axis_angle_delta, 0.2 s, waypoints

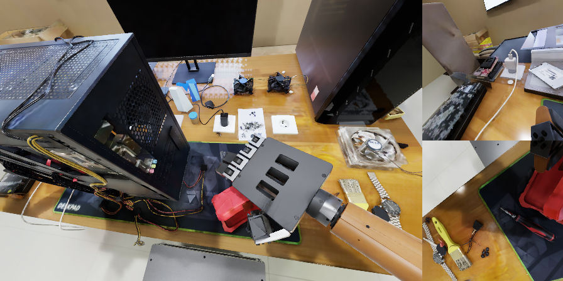R 373 -163 84, -12 -8 -99, -95 -27 13, 112, tips -94 -59 160, -149 -177 146, -126 -199 142, -37 -90 42, -19 -109 35. L 510 471 113, 53 48 -70, 82 -51 27, 97, tips -95 63 157, -137 165 150, -113 186 147, -37 90 43, -19 109 34. Camera 283 -124 499, 51 17 -84, 12 -98 -12

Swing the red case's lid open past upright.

right position: 0.5 0.4 -0.3; rotation: 0.67 -0.74 0.08 4.5; gripper: 8.5; thumb: 0.0 -0.6 -0.4; index: 1.9 2.0 0.7; middle: 1.9 2.1 0.8; ring: 0.0 0.0 0.0; little: 0.0 0.0 0.0
left gripper: 9.6; thumb: 0.0 0.1 -0.1; index: 0.0 0.0 0.0; middle: 0.0 0.0 0.0; ring: 0.0 0.0 0.0; little: 0.0 0.0 0.0
